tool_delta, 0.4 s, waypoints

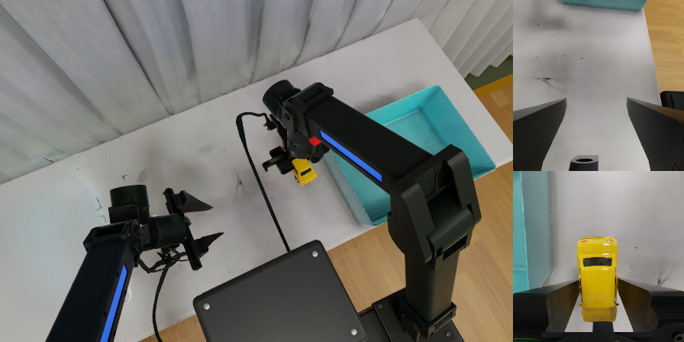R 95 719 250, 5 100 -5, -89 2 -46, 44. L -88 699 113, 70 67 25, 42 -10 -90, 59. Camera 844, 0 95 31, 100 0 0

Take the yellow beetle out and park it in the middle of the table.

R459579547498494506456 L500500500500500500501
